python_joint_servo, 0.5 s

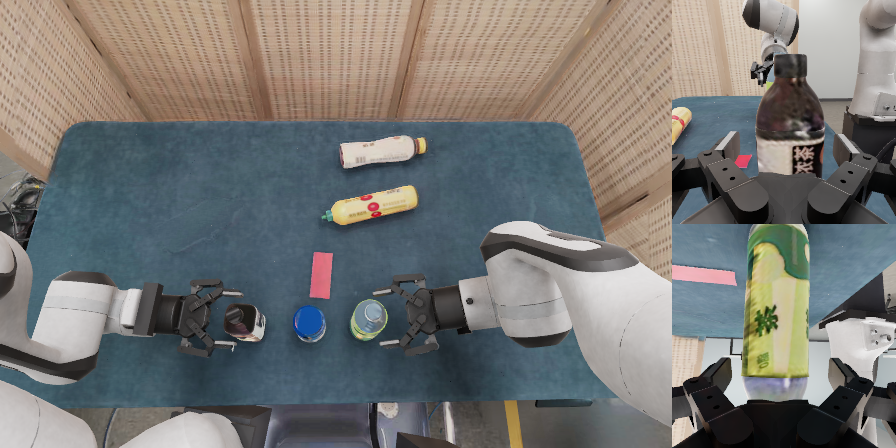R joints -2 6 3 -155 69 108 -26, 294 -44 142, -23 89 -40, -96 -26 -2, 85. L joints 42 27 4 -150 -51 88 135, 251 231 118, 11 -99 -2, -99 -11 -2, 85. Camera 170 36 888, 37 4 -93, 16 -99 2
right.servo_j([-0.037, 0.099, 0.060, -2.710, 1.206, 1.887, -0.462])
right.gripper.move(0.085)
left.servo_j([0.735, 0.478, 0.065, -2.615, -0.888, 1.542, 2.353])
left.gripper.move(0.085)

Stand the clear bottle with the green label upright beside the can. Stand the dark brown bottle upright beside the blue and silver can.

right.servo_j([-0.126, -0.026, -0.022, -2.672, 1.010, 1.752, -0.327])
left.servo_j([0.805, 0.445, 0.141, -2.502, -0.735, 1.379, 2.265])
